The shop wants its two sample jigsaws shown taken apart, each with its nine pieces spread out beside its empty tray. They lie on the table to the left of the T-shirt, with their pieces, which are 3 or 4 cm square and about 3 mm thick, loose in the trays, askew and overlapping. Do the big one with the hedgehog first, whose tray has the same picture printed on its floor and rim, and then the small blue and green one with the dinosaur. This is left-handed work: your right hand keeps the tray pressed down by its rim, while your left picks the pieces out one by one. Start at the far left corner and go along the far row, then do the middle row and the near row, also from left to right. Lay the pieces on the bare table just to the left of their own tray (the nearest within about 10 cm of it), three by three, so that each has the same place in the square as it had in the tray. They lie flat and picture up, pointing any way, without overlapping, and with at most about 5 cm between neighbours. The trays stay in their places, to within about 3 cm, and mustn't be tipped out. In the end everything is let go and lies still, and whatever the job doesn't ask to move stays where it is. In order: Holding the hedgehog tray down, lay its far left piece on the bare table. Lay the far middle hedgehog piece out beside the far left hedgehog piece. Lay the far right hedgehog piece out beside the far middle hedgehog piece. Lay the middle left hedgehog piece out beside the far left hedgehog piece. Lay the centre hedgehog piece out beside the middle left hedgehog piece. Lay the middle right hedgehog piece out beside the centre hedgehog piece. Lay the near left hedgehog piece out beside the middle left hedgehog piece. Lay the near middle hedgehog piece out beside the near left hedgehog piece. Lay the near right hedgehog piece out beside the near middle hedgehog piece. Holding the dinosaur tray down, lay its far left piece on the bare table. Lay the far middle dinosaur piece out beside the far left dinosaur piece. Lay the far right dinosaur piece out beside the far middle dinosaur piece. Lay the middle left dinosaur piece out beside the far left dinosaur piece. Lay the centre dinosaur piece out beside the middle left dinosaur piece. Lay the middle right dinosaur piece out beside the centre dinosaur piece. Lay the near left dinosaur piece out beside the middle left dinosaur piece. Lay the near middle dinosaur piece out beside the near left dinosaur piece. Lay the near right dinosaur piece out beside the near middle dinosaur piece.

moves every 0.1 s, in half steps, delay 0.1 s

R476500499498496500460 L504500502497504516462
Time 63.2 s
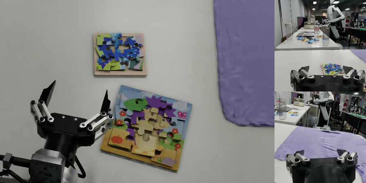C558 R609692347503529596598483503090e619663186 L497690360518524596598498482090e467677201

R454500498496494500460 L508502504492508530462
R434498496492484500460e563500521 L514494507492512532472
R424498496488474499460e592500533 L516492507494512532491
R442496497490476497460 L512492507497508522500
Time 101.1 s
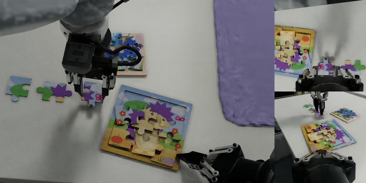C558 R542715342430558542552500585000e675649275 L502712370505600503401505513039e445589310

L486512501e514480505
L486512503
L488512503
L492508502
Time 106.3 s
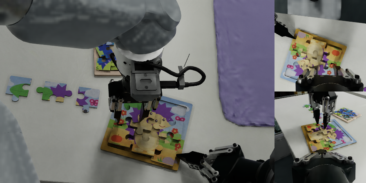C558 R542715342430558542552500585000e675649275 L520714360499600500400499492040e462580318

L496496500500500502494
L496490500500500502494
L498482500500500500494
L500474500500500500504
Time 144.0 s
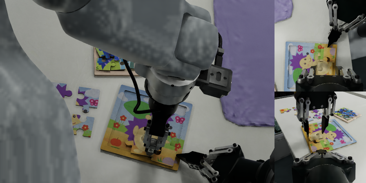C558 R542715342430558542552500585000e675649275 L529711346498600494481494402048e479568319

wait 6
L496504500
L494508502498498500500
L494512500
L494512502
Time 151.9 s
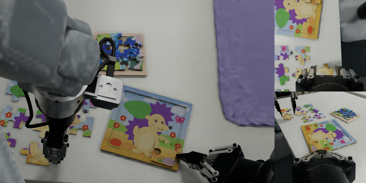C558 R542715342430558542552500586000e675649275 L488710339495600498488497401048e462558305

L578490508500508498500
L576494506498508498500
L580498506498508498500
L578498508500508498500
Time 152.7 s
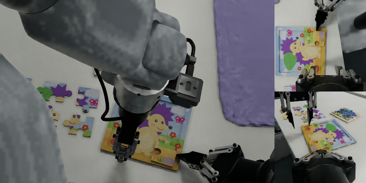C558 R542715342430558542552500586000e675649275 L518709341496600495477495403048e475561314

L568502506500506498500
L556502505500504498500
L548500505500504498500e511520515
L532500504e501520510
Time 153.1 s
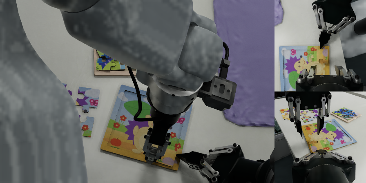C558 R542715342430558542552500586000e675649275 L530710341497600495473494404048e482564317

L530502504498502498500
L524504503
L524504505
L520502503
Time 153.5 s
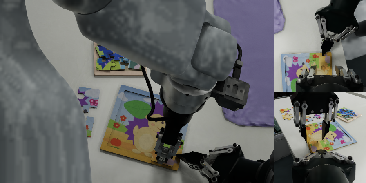C558 R542715342430558542552500586000e675649275 L535711341498600494472493404048e484567319

L518502503
L518502503
L518502503500502498500e500514506
L514502503e496512506
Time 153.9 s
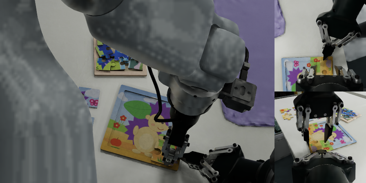C558 R542715342430558542552500586000e675649275 L538712342498600494471493404048e485568320

L508500502
L504498502
L504498502
L502498502
L502498502
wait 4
L500506500
L500514500
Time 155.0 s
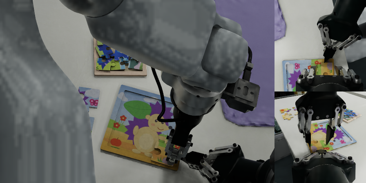C558 R542715342430558542552500586000e675649275 L539712342499600494471494404048e485570321

L500518500
L498516498
L498510498
L498508498
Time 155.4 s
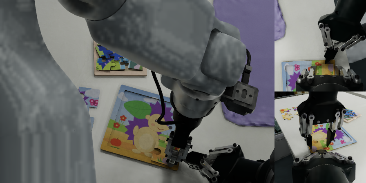C558 R542715342430558542552500586000e675649275 L539714342499600494471494404048e485571321

L498506500500500502494
L496504500500500502494
L496502500500500502488
L498502500500500500488
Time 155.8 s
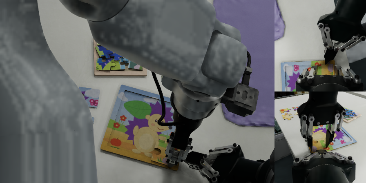C558 R542715342430558542552500586000e675649275 L539715342498600494471493404042e486572322

L498500502502500500488e492504502
L498500502502500500488
L500496496500500500494
L500490496498502500494
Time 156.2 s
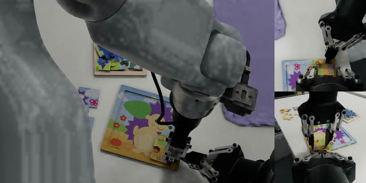C558 R542715342430558542552500586000e675649275 L539715342498600495471494404039e485572322

L500482498500502500494
L500474504502500500504
L502482502
L500492502
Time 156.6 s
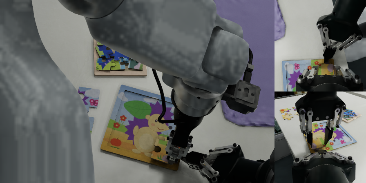C558 R542715342430558542552500586000e675649275 L539712342498600494471494405039e484570321

hold
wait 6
L476492499500496500500
L450486497502492500500
L428490496502488500500
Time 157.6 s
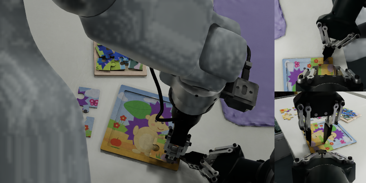C558 R542715342430558542552500586000e675649275 L536710342499600495473494404039e481569319

L422498492502488500500
L428502490502490500500
L431502488500490500500
L428502490500488500500e473476475
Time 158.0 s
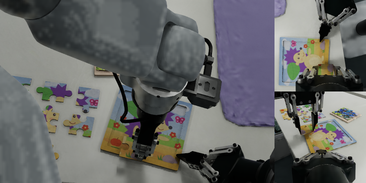C558 R542715342430558542552500586000e675649275 L522709341499600496480496402039e471566315

L430504494502488502500e483474477
L430506492502490502500
L438508491500490500500
L446510493500490500500
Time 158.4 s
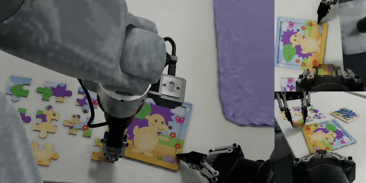C558 R542715342430558542552500586000e675649275 L509710340499600498487498401039e465562310

L462508496500494500500e505484490
L468510494e516482497
L470510496
L474510497500498502500
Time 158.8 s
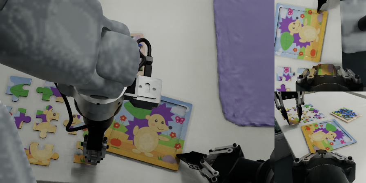C558 R542715342430558542552500586000e675649275 L502711339500600498491498400039e464561308

L482510497
L484510495
L488512495e510498505
L490516495e514500507
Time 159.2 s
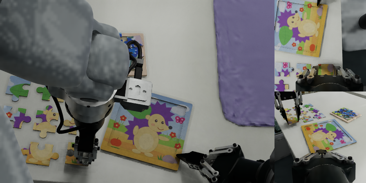C558 R542715342430558542552500586000e675649275 L499713339500600498492498400039e463561308

L490516497
L492512498500498500514
L496506498500498500509
L496504498498498500505
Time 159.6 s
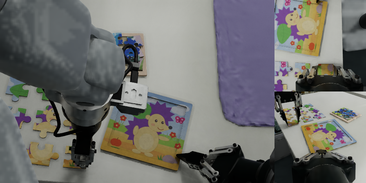C558 R542715342430558542552500586000e675649275 L498715339500600499492499400045e464561309

L496504496
L498504498
L498502498
hold
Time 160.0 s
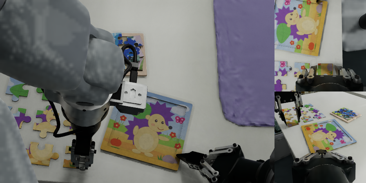C558 R542715342430558542552500586000e675649275 L498715338500600498492498400048e464562309

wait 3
R500500500 L500490502
R498494500 L500478506
R498486500 L502466534502498500494
R498480502 L505462554502496500494
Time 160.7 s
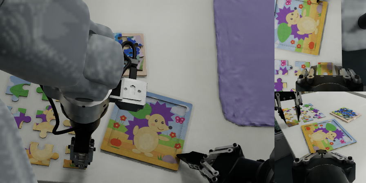C558 R542715341431558542552500585000e675649275 L498713339500600497493497400047e465560309

R493468512 L508468577502496500493
R489458521 L508476583502494500495
R487450525506498504500 L508484583502494500500
R478456545504496504500 L508490579500494498500e503528520
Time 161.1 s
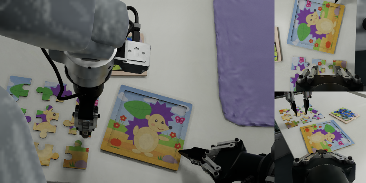C558 R542712343431560541552500585000e674648276 L498707352499600497497497400039e468560310

R472462565502494502500 L508494581500494498500e501534522
R472462579504494502500e477498557 L508496581500492500500
R474470579504496502500e475494557 L508496579500494500500
R474480579504494502500 L508498579502494500500e509540527
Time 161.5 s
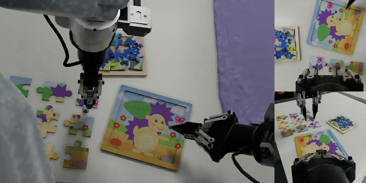C558 R538707354429560539548501587000e671649284 L499706366500600495501495400038e470565314

R472484577504494502500 L506500578502494500500e505546524
R483486555 L509500551
R481488553504496502500 L507500552500496498500
R475490563502494502500e471490549 L507500562500494498500
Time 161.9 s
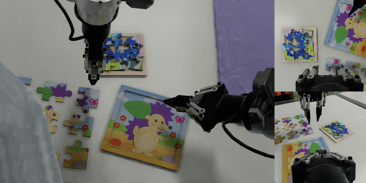C558 R534706366428559536545500589000e666649292 L500707378500600495504495400038e472572318

R474486581504494502500e465486558 L506502578502494500500
R481486553 L505500552e505540516
R483492551 L505502550500496500500e501546516
R475496553502496502500 L509502553498494498500
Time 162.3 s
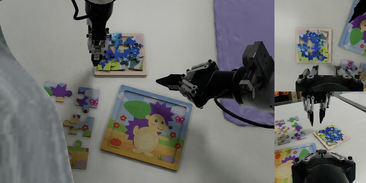C558 R531706377427559534543500590000e660648301 L501707389499600494507494400038e476579323

R475494557504494504500 L507502558502494498500
R483494551e474484537 L505500550
R488494535e482482529 L502502534
R487494525502498500500 L502504528500498500500e504536508
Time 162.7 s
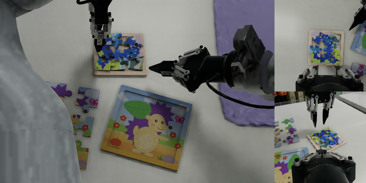C558 R528708386426559533541501591000e655647306 L502707398501600494510494401038e479587326

R485498519 L503506522e500538508
R485498517 L507506520
R487498515504498502500 L503502518
R487496515 L503502516
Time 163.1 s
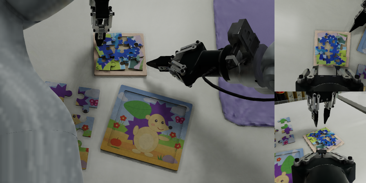C558 R527710389426559532540501592000e653647309 L502709402500600494511494401038e480593327

R487496513 L503502516
R487494513502496504500 L503504516
R487492511e491490514 L501504512e498526504
R491490510e495488510 L500502506e492518502
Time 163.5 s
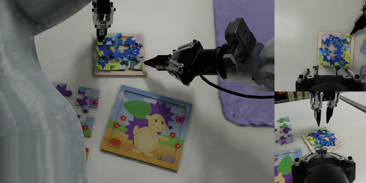C558 R527712391425559531539501592000e651647310 L502709405500600494510494401038e483596328

R492486504 L506500500
R490486501 L504498502
R490484503
R490484503
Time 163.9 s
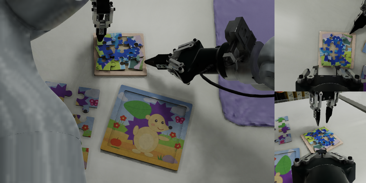C558 R527712392425559531539501592000e651646311 L502709406500600494511494401038e482598328

R492490502
R494492500
R496496500
hold
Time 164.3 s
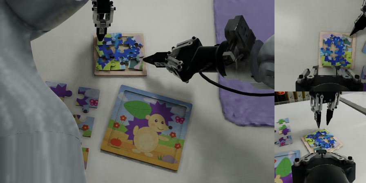C558 R526711392425558531538500592000e650646312 L502709406501600494511494401038e482598328

hold
hold
hold
R501500514 L502500500502514500510
R500500528 L504500500504528498510
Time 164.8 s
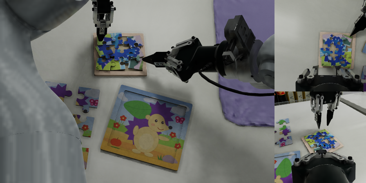C558 R525711392424558531538500592000e650645312 L502709406501600494509494401040e481598328

R502502540 L504498498506532498507
R502504540 L496496500506530500500
R504504532 L498498498504524500500e476500495
R503508524 L500500498504524500500e472504494
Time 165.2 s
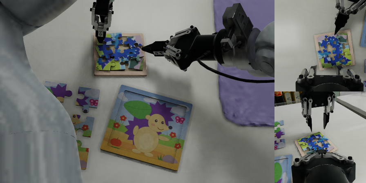C558 R525710399424557531538500592000e647645315 L503709406500600498488498401047e479595327

R503510520 L508500496504528496500
R503510514 L508500496502524496500
R504506508 L502498498504526498500
R502504502 L500496502508532500500
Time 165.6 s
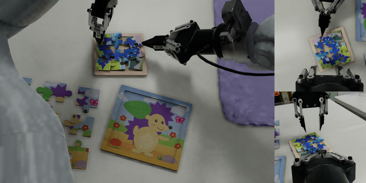C558 R525711403424557531538500592000e645645316 L504710406501600501470501405047e476595326

L500498498506536502500
R500504498 L500500498506538502500e476502493
R500504498 L500500500506538502500e472504492
L508500496506536498500
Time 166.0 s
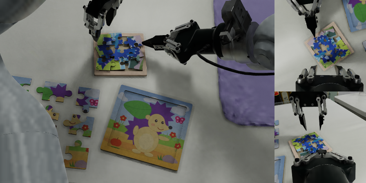C558 R525711403424557531538500592000e644645316 L504709407500600506446505416047e473594325

L510500497506536500500
L502498496506536502500
L500498498506538502500
L498500498506538502500e478500493
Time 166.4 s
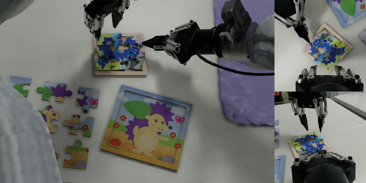C558 R525712403424558531538500592000e644645316 L506709407502599510425508434047e470593324

L498500498508536504500e476502493
L506502496506534502500
L510502493506538504500
L502498498508538504500
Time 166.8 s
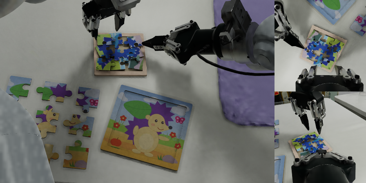C558 R525712403424558531538500592000e644645316 L507710408502599515410508457047e467593323

L500500496506536504500
L496502496506534506500e484502495
L500502498506536506500e486502495
L506504496506534504500
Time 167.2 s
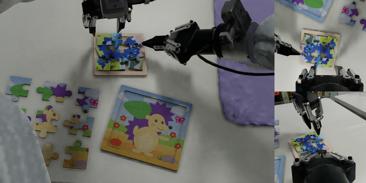C558 R525712403424558531538500592000e644645316 L507709408502598520402505483047e466591322

L504504494504520504500
L498502494
L496498498
L496498500
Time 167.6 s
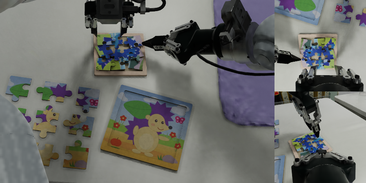C558 R525712403424558531538500592000e644645316 L509710407503598522400504495047e465591322

L496500500
L496500500
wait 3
R500504500
R500510500
R500514500
R502512500
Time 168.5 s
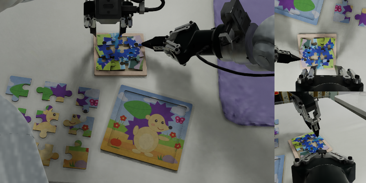C558 R525713403424558531538500592000e644645316 L508710407503598522400504495047e465591322

R502508500
R500508500
R500508498
R500508498
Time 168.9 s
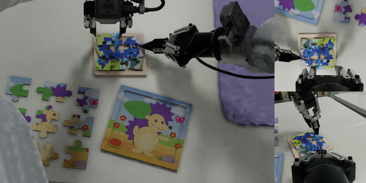C558 R525714403424558531538500592000e644646316 L508710407503598522400504495047e465591322

R502506500
R502508500
R500500500
hold
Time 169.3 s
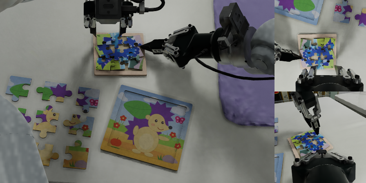C558 R525715403424557531538500592000e643646316 L508710407503598522400504495047e465591322

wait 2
R502504500
R502506500
R502506500
R502506500
R504506498
R504506498
R502506498
R502506498
R502504498
R502504498
R502504498 L496504500500498500500
R502504498 L494510500500496500500
R502504498 L494514500
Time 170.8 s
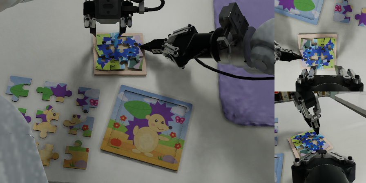C558 R525715403424557531538500592000e643646316 L508710407502598522400504495047e465591322

R502504498 L498516498
R502504498 L498514500
R502504498 L500514500
R502504498 L500512500
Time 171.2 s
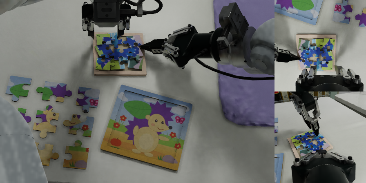C558 R525715403424557531538500592000e643646316 L507712407502598522400504493047e465592322

R502504498 L502510500
R502504498 L500506500500500500494
R502504498 L502504500500500500494
R502504498 L500502500498500500488
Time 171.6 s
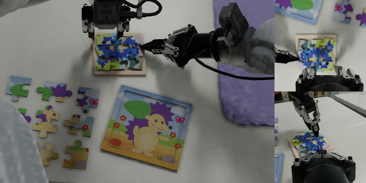C558 R525715403424557531538500592000e643646316 L507714407502598522400504494045e465593322

R502504498 L500502500498500500488
R502504498 L502502500500498500488
R502504498 L502500498500500500488
R502504498 L502496498500500500494
